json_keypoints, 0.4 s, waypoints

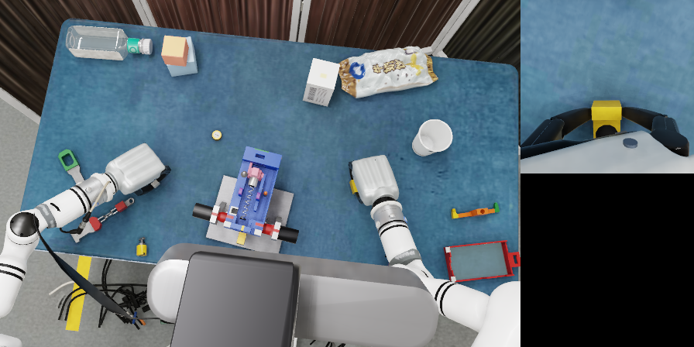R 433 -212 22, -7 16 -99, 94 35 -1, 29, tips -10 74 129, -8 126 135, -15 88 81, -33 87 76, -52 92 73. L 376 248 20, -11 -14 -98, 78 -63 0, 15, tips -7 78 136, -5 118 142, 6 89 89, 23 90 84, 42 97 82. Camera 197 -20 1105, 21 3 -98, 13 -99 0
{"right": {"points": [441.2, -231.1, 139.8, 410.3, -220.5, 21.8, 456.1, -203.4, 21.5], "thumb": [-9.7, 74.1, 129.2], "index": [-8.5, 125.7, 135.0], "middle": [-15.0, 88.0, 80.8], "ring": [-32.8, 87.3, 75.8], "little": [-51.9, 92.3, 72.8]}, "left": {"points": [389.6, 265.2, 138.0, 389.8, 237.5, 19.9, 362.6, 259.5, 19.9], "thumb": [-7.1, 78.3, 135.7], "index": [-5.4, 117.9, 141.8], "middle": [5.6, 88.9, 88.8], "ring": [23.4, 89.9, 84.1], "little": [41.9, 96.8, 81.7]}}

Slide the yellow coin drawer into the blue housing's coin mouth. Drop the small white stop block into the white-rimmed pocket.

{"right": {"points": [442.7, -230.3, 187.2, 426.4, -214.7, 68.9, 445.2, -207.7, 68.9], "thumb": [-9.7, 74.0, 129.2], "ring": [-32.8, 87.3, 75.9]}, "left": {"points": [390.0, 267.6, 183.5, 385.3, 245.8, 65.2, 369.7, 258.4, 65.2]}}
